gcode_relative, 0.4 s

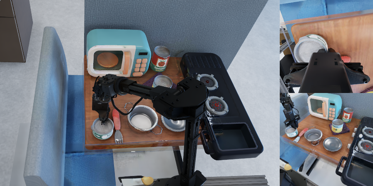R 265 189 48, -2 -1 -100, 100 -9 -1, 5. Camera -210 242 743, 63 -19 -76, -10 -98 17

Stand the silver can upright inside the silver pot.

G91 G1 X14.1 Y-70.9 Z32.0 A0.5 B0.6 C0.0 S0.0
